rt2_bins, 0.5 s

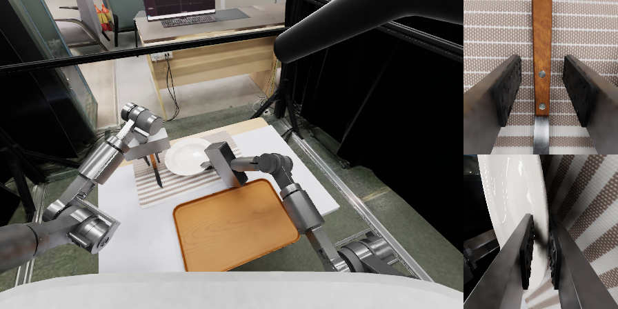R 624 102 38, 46 66 -59, -34 -48 -81, 10. L 670 324 18, 25 10 -96, 41 -91 1, 34. Base. Camera 60 -1 708, 68 0 -73, 0 -100 0

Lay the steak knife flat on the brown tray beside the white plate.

0 127 129 141 127 130 127 255 128 128 128 128 128 128 213 128 128 128
